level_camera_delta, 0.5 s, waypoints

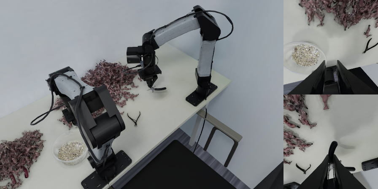R 41 721 766, 5 100 -1, 93 -4 36, 12. L -229 678 494, 11 99 4, 83 -11 54, 29. Camera 787, 0 72 69, 100 0 0

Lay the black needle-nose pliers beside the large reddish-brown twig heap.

R530505540501495504488 L540510560500501507507
